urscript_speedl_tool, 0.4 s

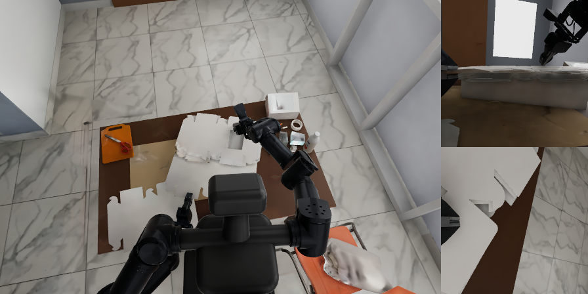R 80 1243 776, -30 76 57, 89 0 46, 0. L -150 1237 380, 17 15 97, 6 98 -17, 4. Camera 1361, 0 89 46, 100 0 0

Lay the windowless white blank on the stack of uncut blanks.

speedl(in_tool([-0.004, 0.001, 0.004, 0.00, 0.00, 0.00]), a=5) # right
rq_move(255) # right
speedl(in_tool([-0.003, 0.023, -0.141, 0.00, 0.02, -0.02]), a=5) # left
rq_move(255) # left
